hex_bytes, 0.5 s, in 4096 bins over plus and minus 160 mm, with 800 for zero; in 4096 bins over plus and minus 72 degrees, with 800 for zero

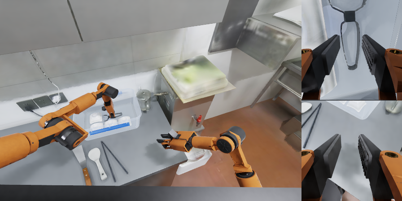R 51 649 353, -55 70 45, 63 0 78, 25. L -271 814 635, -3 98 21, -25 -21 95, 34. Base. Camera 846, 0 73 69, 100 0 0

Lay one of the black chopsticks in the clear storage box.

800800800800800800A2F7A28047027FE7EF8087C2800800800
